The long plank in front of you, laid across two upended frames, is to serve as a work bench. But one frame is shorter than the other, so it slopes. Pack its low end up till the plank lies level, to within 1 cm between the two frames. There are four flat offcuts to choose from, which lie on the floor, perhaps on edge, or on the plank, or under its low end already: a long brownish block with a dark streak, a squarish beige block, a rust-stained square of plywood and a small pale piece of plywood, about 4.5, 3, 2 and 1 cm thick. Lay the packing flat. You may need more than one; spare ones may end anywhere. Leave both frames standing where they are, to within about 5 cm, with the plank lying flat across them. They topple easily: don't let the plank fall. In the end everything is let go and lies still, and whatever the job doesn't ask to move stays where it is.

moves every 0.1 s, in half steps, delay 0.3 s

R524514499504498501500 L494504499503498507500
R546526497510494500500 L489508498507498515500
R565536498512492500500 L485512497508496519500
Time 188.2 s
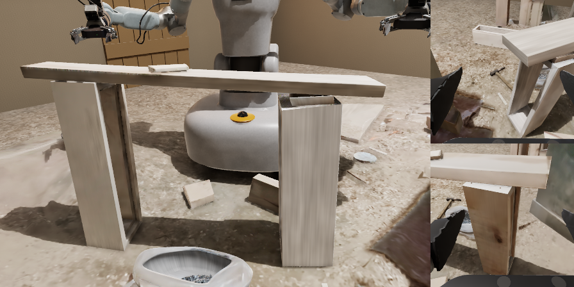C523 R399512504516528405401499483092e453505637 L617516452442527423420498559093e636497597

R567536497513492502500 L487512494508496519500
R567536497513492502500 L485512497508496519500
R567534497512492500500 L487510496508496519494
R569536497512492500500 L485512497510496519494
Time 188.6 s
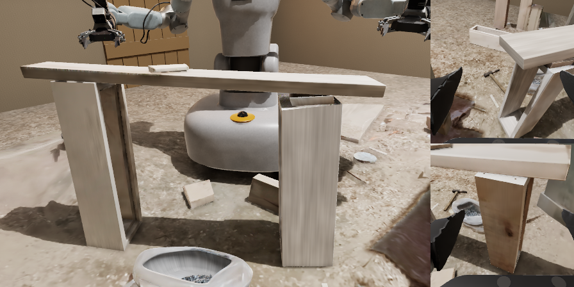C523 R409518504520535408402500479092e455503639 L615518451441524423419485557093e636498596

R571538497515492501500 L485512495510496519495
R548524497508494500500 L489508498505498513500
R549522499508494500494 L489506498505498513500
R555532500512494500494 L489508496507496517500
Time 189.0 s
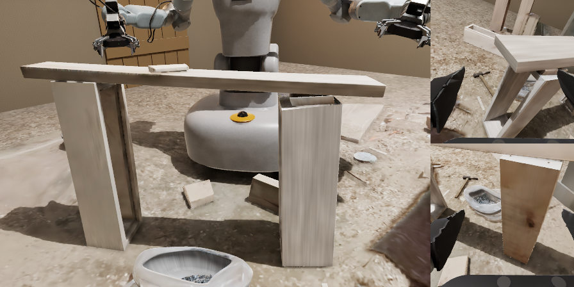C523 R420524503524542412403501474092e457501641 L612519450440522423420473554088e635500596

R571536499512492500495 L487512494510496520500
R546524497508494500500 L489508498505498513500
R549524499508494500500 L491510498505498513494e506490501
R557532497511492502500 L489510496507496517494e509486502
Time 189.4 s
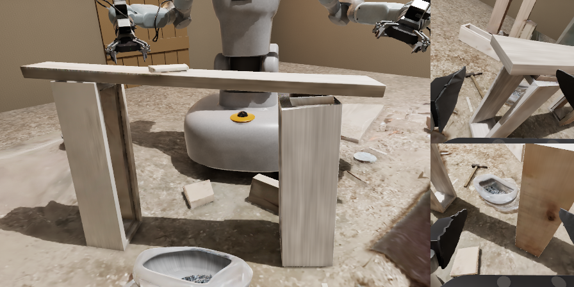C523 R432531502527549418405503470087e458498643 L609521449439518422424460550087e634502596

R573534498512490500500e478474504 L485516497510496519500
R549522499508494500500e478476504 L490510500506498511500
R549524501510494500500 L489508498507498513500
R557532499512492500500 L487508496507496517500e508490499
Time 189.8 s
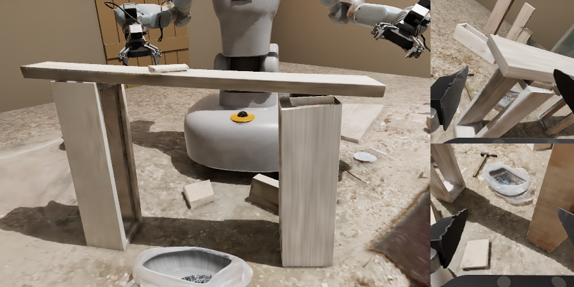C523 R442537501531555422406504466087e456496643 L607523449440515422427449547081e634501596

R573534496512490500500 L483512497508496519500e510486500
R548522497508494500500 L486512501506500511500
R548520497506494501494e458480492 L487510498507500513495
R554532496509492502494e442480487 L487510496507496517495
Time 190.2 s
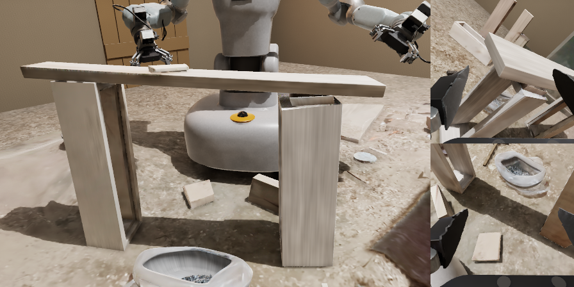C523 R453543501533562429408507462087e451492643 L605524448440512421432440542081e634501596

R573540500512488500495 L485512497510496519500e506492499
R547524499508494500500 L487508498507498513500e514482497
R544526494506494501500 L487510498506498511500
R549538491507492505500e430502462 L485510499507498517500
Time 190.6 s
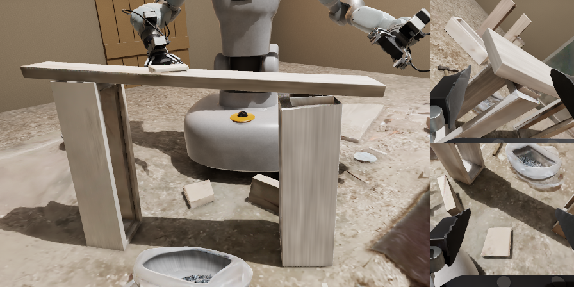C523 R461548501535565433409508459082e444491641 L603526447441509420438432538077e634501596

R561546490509488504500e415504449 L481510497508498521500
R545530500506490501500 L489508498505498513500e509490496
R540532494505492503500 L491510498506496511495e513486495
R541546490505492507500e442522444 L489514498509496515495
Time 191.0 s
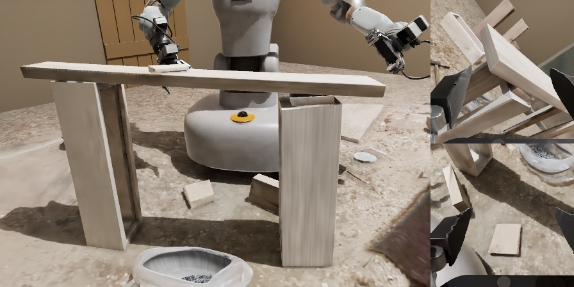C523 R470555499537570439411508456081e434492635 L600527447441507420445424534076e635500595

R553552490507490505500e434528429 L481512497508498519500
R536538497505492503500 L487508498505498513500
R535536493505492503495 L491508498507498513500e507494495
R541546490505492507495e453532425 L489510496507496517500e509494494
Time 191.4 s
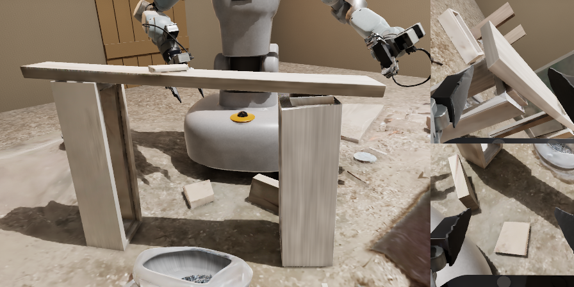C523 R480564497538574445414507450081e423497625 L598529446443504418454416528072e636499595

R551554488505490507500e424518390 L483516497510496519500
R534538498505490505500 L488512500507498513500
R532540496505490505500 L489506498505498513494
R541548490505492507500 L487506496507498517494e505502493
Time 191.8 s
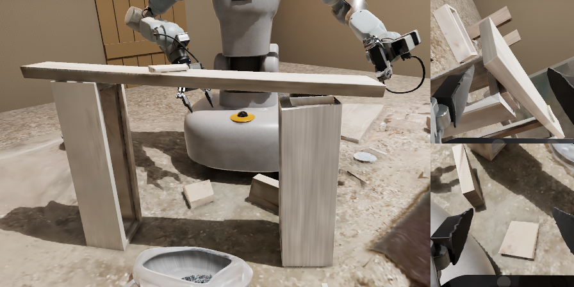C523 R489573496538577449416506446077e414502611 L596531445445502417463410523072e636500594

R549558489506490509500e455520368 L483512497510498519495e505502493
R531538494503490506500e472510408 L489510498506498511500
R529538492503490506500 L489510498505498513500
R539548491507492507500 L489508494505496517500
